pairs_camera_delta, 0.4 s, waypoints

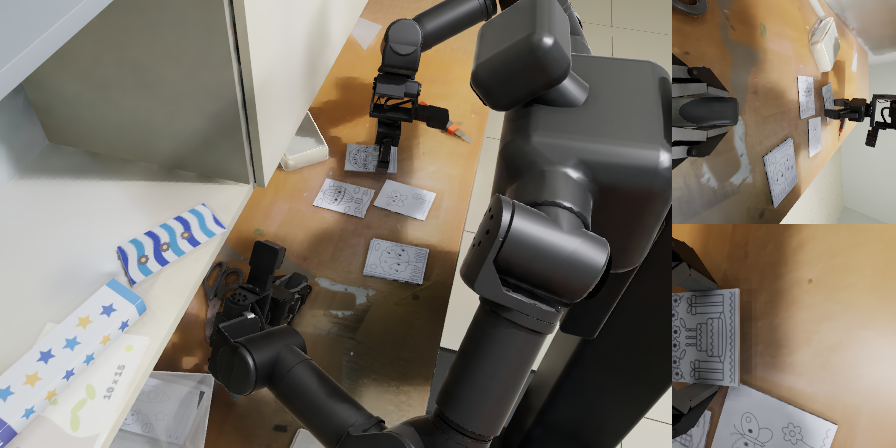R 107 -151 1415, -11 67 73, -8 73 -68, 93. L -81 120 1122, 39 -19 90, 89 34 -31, 33. Camera 962, 0 -67 -74

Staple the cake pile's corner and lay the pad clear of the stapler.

R: position x=+8 y=-15 z=+24 rotation rx=+0.1 ry=+0.1 rz=+0.2 grip=-13 | L: position x=-1 y=+0 z=+0 rotation rx=-0.7 ry=-0.4 rz=+0.4 grip=-22
